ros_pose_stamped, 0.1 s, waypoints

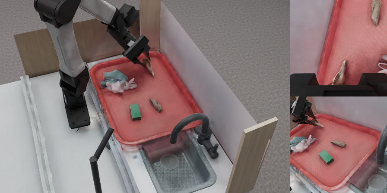R 282 125 44, 58 -31 -75, -81 -29 -51, 26. Camera -11 -872 904, 20 68 -71, 96 -28 0
pose: {position: {x: 0.2824, y: 0.1249, z: 0.0442}, orientation: {x: -0.726, y: 0.590, z: -0.347, w: 0.067}}
gripper: {position: 0.0265}

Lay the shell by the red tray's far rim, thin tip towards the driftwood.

pose: {position: {x: 0.2790, y: 0.1219, z: 0.0360}, orientation: {x: -0.730, y: 0.589, z: -0.342, w: 0.056}}
gripper: {position: 0.0000}
